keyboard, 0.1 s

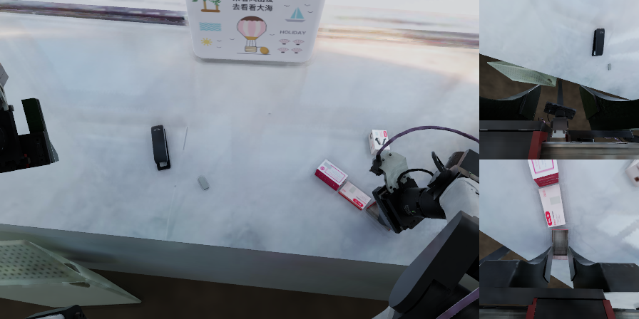R 333 737 250, -27 89 36, 81 1 58, 33. L -361 503 269, -11 83 54, 98 0 20, 86. Camera 770, 0 88 47, 100 0 0

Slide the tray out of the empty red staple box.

R> a1 f1 w1 x2
